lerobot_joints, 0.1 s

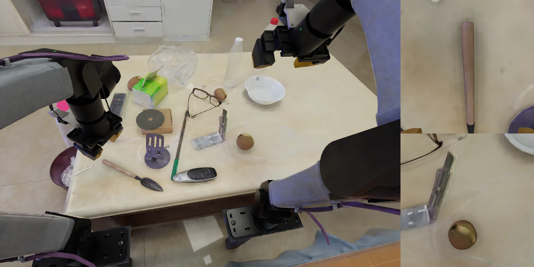R joints -12 77 98 -84 -6 -10, 273 -272 318, 48 0 -88, -1 -100 -1, 93. L joints -20 78 60 -70 -8 -73, 219 174 129, 8 11 -99, 81 -59 0, 44. Camera -101 6 565, 59 -17 -79, -18 -98 7
{"right_j1.pos": -12.3, "right_j2.pos": 76.6, "right_j3.pos": 98.2, "right_j4.pos": -83.6, "right_j5.pos": -6.0, "right_j6.pos": -10.3, "right_grip.pos": 100, "left_j1.pos": -19.9, "left_j2.pos": 77.6, "left_j3.pos": 60.1, "left_j4.pos": -70.0, "left_j5.pos": -7.7, "left_j6.pos": -73.4, "left_grip.pos": 48}

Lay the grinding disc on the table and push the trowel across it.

{"right_j1.pos": -12.3, "right_j2.pos": 76.6, "right_j3.pos": 98.2, "right_j4.pos": -83.6, "right_j5.pos": -6.0, "right_j6.pos": -10.3, "right_grip.pos": 100, "left_j1.pos": -10.4, "left_j2.pos": 82.8, "left_j3.pos": 53.3, "left_j4.pos": -53.7, "left_j5.pos": 0.7, "left_j6.pos": -61.5, "left_grip.pos": 46}
